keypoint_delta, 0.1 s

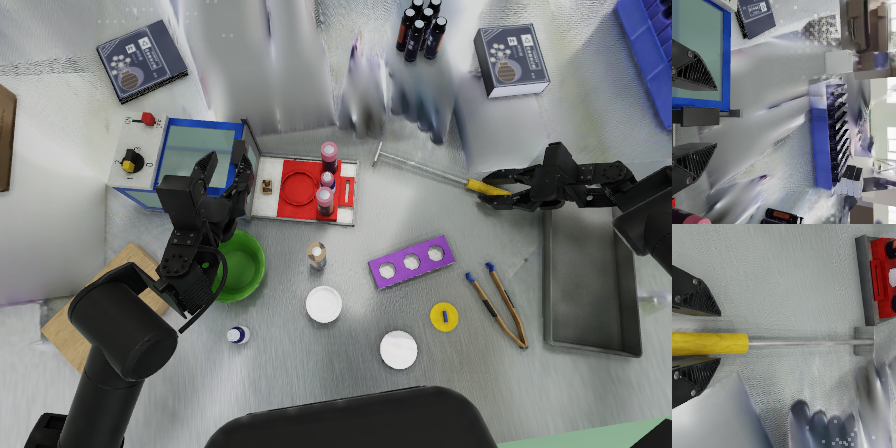R 340 808 310, -65 73 22, 32 0 95, 39. L -187 615 288, 8 37 92, 100 0 -9, 49. Camera 830, 0 96 27, 100 0 0

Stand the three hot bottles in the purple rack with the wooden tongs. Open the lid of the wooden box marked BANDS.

R499495500498500496501500504 L500500500504500500496500501
